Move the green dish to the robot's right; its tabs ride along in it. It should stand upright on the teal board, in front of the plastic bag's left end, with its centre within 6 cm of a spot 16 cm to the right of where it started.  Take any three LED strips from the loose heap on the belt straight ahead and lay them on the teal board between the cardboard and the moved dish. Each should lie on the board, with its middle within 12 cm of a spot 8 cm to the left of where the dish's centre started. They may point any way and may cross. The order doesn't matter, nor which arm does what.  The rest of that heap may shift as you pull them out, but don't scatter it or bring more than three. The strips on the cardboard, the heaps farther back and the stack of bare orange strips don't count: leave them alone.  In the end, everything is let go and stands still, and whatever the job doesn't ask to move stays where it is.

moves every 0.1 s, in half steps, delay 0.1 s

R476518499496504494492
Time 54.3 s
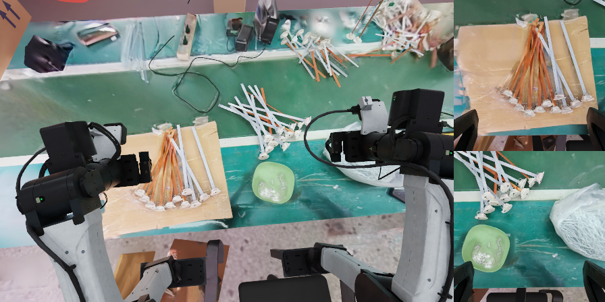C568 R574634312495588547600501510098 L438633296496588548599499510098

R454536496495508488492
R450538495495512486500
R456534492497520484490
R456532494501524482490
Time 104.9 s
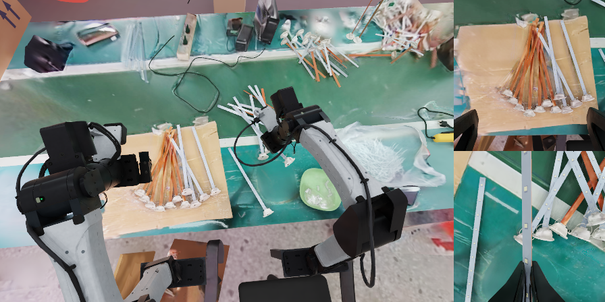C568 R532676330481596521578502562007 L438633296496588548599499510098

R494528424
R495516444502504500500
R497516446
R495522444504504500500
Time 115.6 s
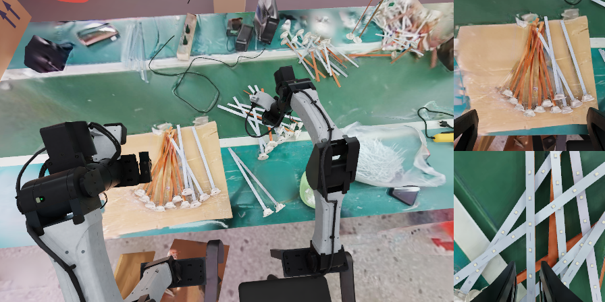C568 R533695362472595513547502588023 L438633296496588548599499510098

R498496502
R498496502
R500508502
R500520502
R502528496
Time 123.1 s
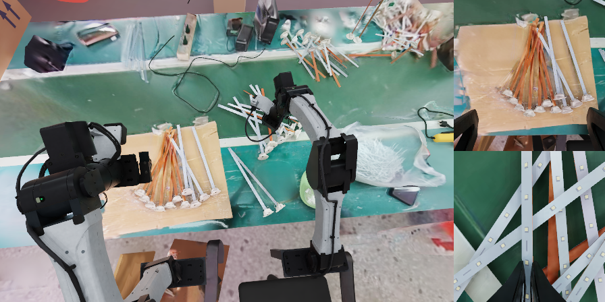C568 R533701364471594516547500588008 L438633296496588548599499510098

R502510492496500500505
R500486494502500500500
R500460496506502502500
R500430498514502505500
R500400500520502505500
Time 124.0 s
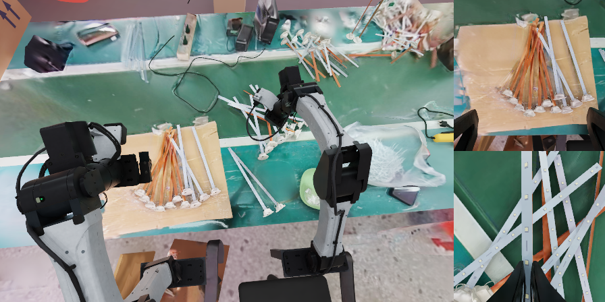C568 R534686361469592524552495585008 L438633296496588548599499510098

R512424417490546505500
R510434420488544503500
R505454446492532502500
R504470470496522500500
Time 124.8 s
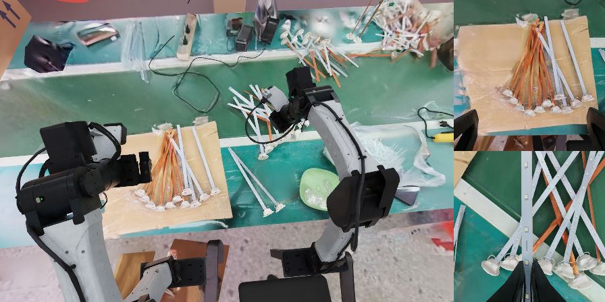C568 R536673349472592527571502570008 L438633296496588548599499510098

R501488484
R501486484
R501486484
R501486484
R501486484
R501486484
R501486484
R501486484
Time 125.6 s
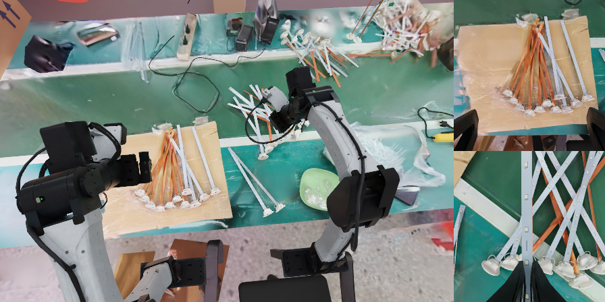C568 R536674349472592527572502569008 L438633296496588548599499510098

R499486488
R500488494
R500494496
hold
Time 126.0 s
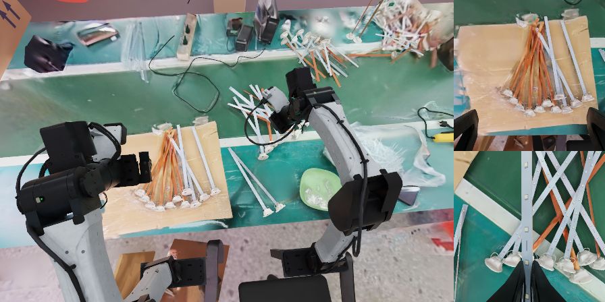C568 R536672348473592528573501569008 L438633296496588548599499510098

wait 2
R504510468
R507520442
R504514452
R504510452
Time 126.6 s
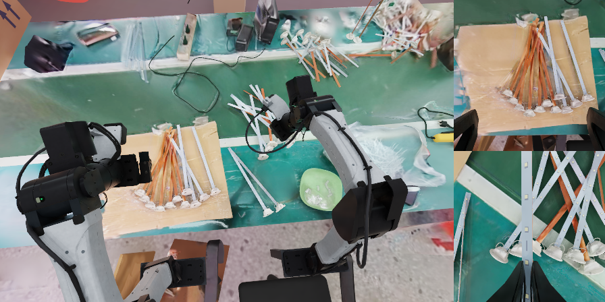C568 R537675341474593526573502569008 L438633296496588548599499510098

R507518446
R510528430
R504516456
R504516456
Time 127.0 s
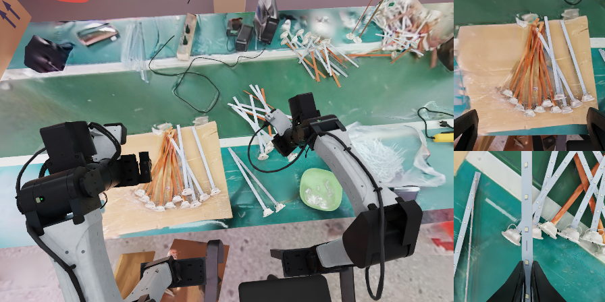C568 R539678330473593526573501569008 L438633296496588548599499510098

R505522448
R510530428
R506518456
R504518456
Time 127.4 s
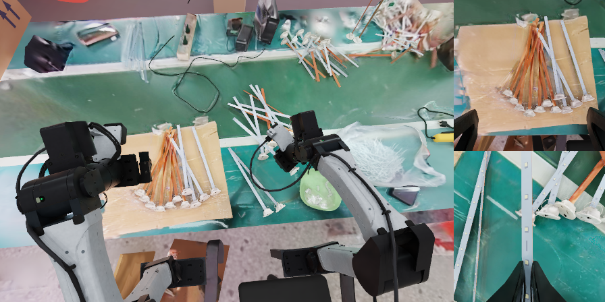C568 R540681319473593527573501569008 L438633296496588548599499510098

R505526450
R508532428
R506520456
R506528462
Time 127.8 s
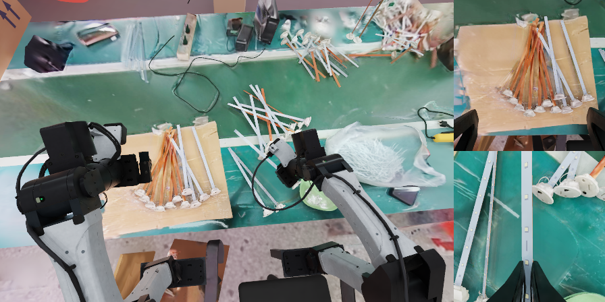C568 R541684310473593527572501569008 L438633296496588548599499510098

R504544460502500500500
R506550452
R504550468
R503548486
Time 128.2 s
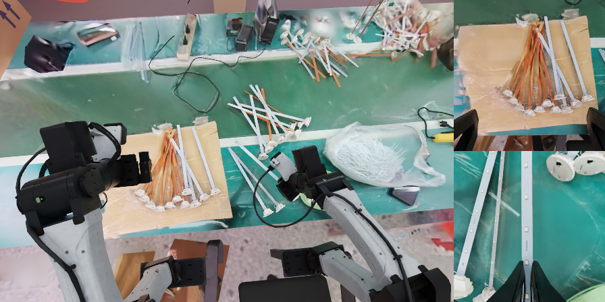C568 R542691301473592528572500569008 L438633296496588548599499510098

R500548492
R500540494
R500534498
R500532500
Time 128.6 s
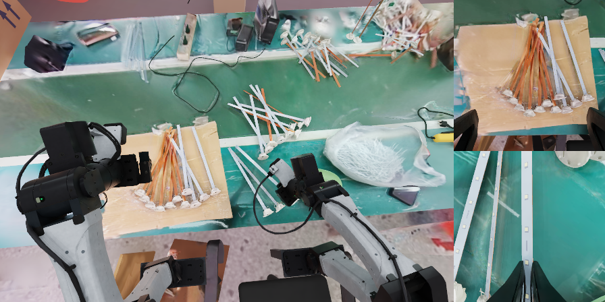C568 R542697299473592529572500569008 L438633296496588548599499510098

R500532502
R500532500
R500532500
R500530500
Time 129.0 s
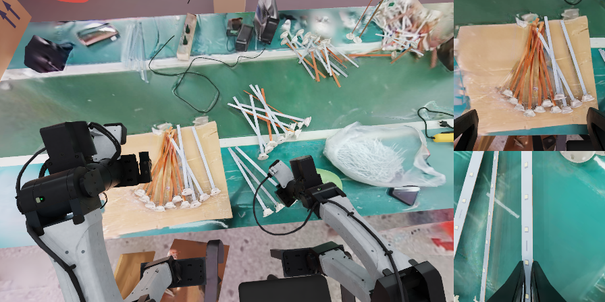C568 R542700299472591530572499569008 L438633296496588548599499510098

R500530500
R500524500
R500518500
R500514500
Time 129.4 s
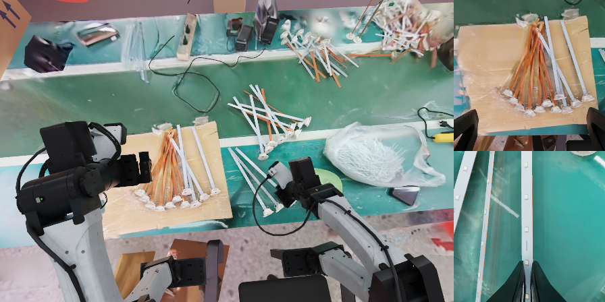C568 R542702299473592529572500569008 L438633296496588548599499510098

R500512502
R500512502
R500512502
R500512502
R500512502
R500510500
R500506500
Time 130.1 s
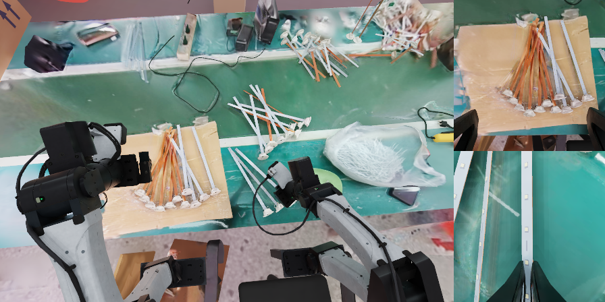C568 R542703299473592528572500569008 L438633296496588548599499510098

R500504498
R500504498
R500504498
R500504498
R500504498
R500504498
R502504498
hold
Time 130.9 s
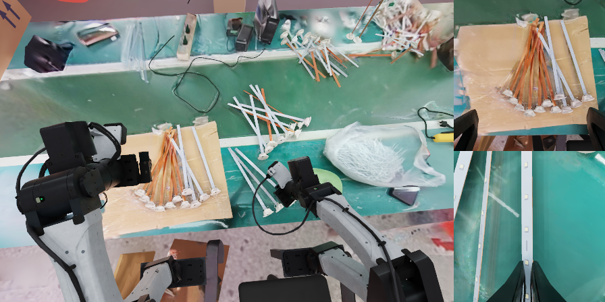C568 R542704299473592529572500569008 L438633296496588548599499510098

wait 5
R502502498500500500516
R502502498500500500516
R500498502500500500510
R498492506
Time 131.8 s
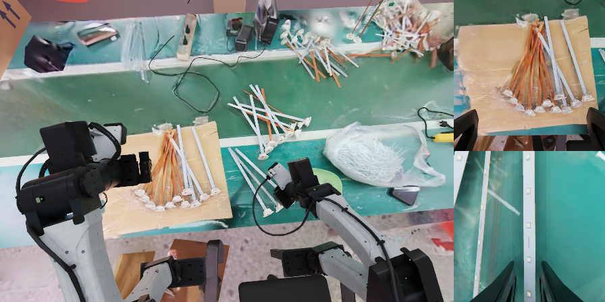C568 R543705298473592527572501569023 L438633296496588548599499510098

R498492508
R498490508
R493462516514500507500
R489434521523502511500
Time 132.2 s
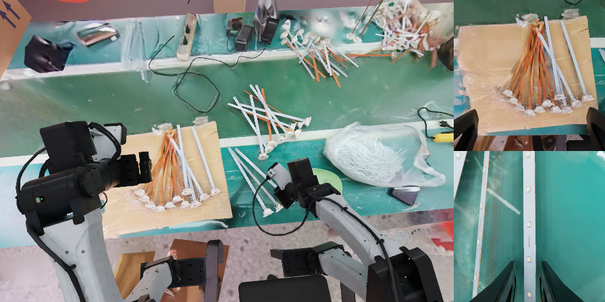C568 R543705298473593527572501569023 L438633296496588548599499510098

R473394517522516509500
R462370508512532507500
R455348516508546506509
R461334526510556506509
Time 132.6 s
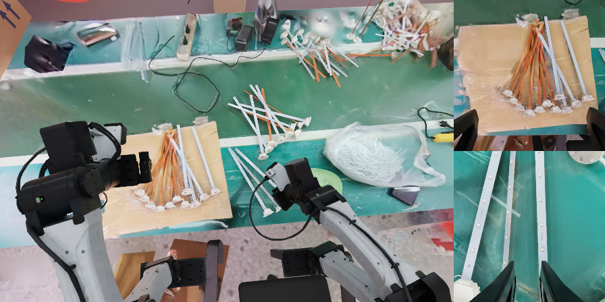C568 R539694295474592530575500566025 L438633296496588548599499510098

R471334525508562506515
R473334523508564506511
R477354523508560506512
R479372519508554506507
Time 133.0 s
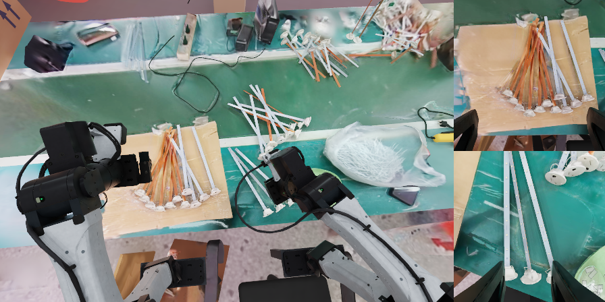C568 R533670296485593533589499546044 L438633296496588548599499510098

R489414517510540506500
R495444518512526507500
R501466512510514505500
R499472510508508504500
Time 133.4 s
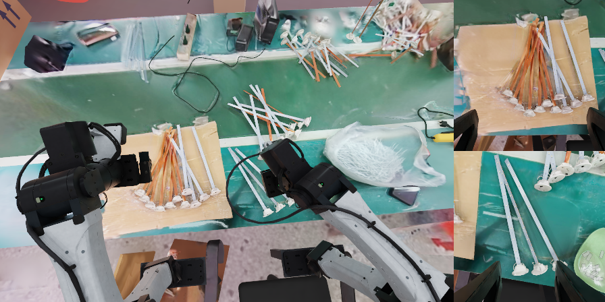C568 R531660297491593536596498529049 L438633296496588548599499510098

R498470508508504504500
R496470508508504504500
R496470508508502504500
R496470508508502504500
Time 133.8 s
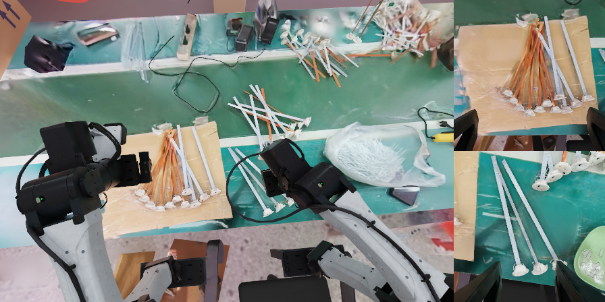C568 R532661297491593536596498527049 L438633296496588548599499510098

R498470508508502504500
R498470508508502504500
R498470508508502504500
R496470508508502504500
R496470508508502504500
R498478506506500502500
R500482504
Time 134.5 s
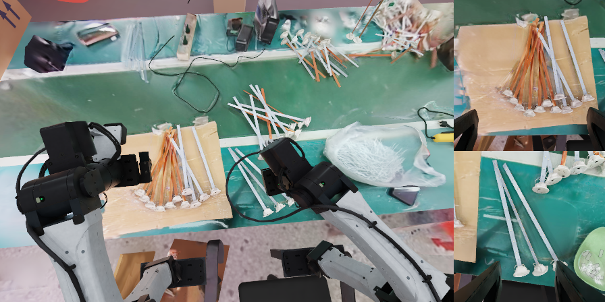C568 R531659298491592537596499527049 L438633296496588548599499510098

R498482504
R498482504506500502500
R498482504506500502500
R498482504506500502500
R498482504506500502500
R498482504506500502500
R498482504506500502500
R498484502
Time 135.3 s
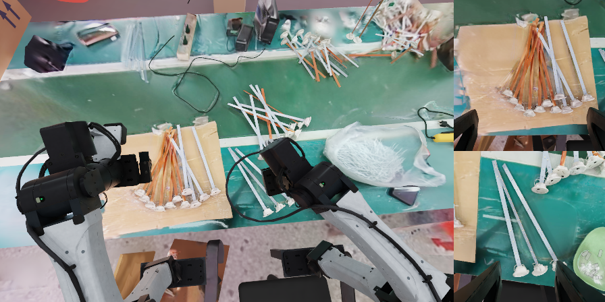C568 R531659298491592538596499527049 L438633296496588548599499510098

R500488502
R500492500
R500494500
R500494500
R500494500
R500494500
R500494500
R500494500
R500494498
R500496498
hold
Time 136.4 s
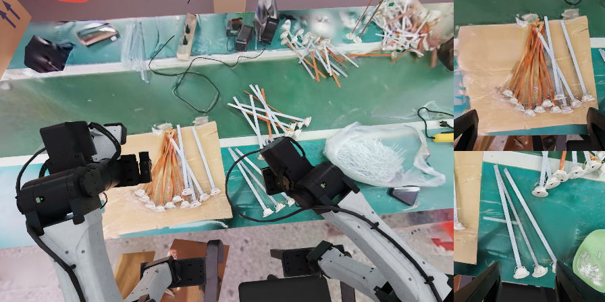C568 R531657298491592539596499527049 L438633296496588548599499510098

hold
hold
hold
hold
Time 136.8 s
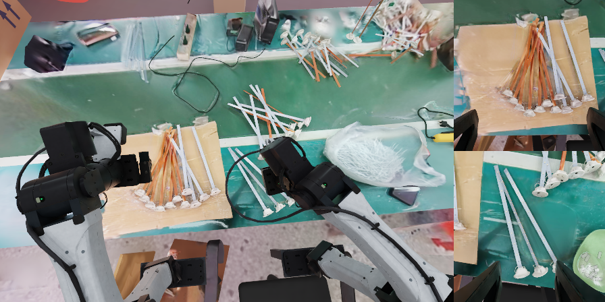C568 R531657298490591539596499527049 L438633296496588548599499510098

done
